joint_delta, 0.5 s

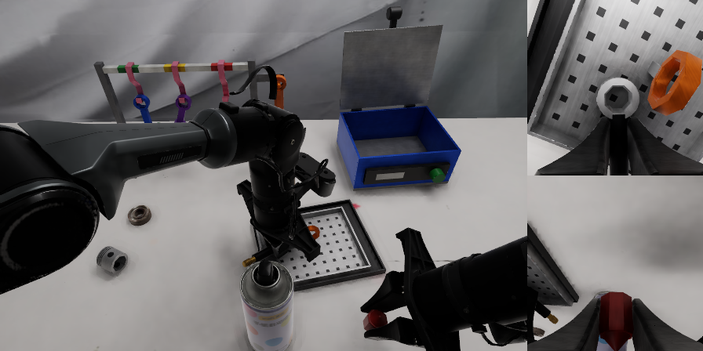R joints 23 77 -28 49 33 72, 199 -121 78, 15 54 -83, -99 3 -17, 21. L joints -42 135 -105 -2 65 12, 347 -9 26, 2 -2 -100, -79 -62 -1, 13. Camera 16 -12 480, 73 4 -68, 1 -100 -5

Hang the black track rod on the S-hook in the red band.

R500500500500500500489 L520412570498480519487
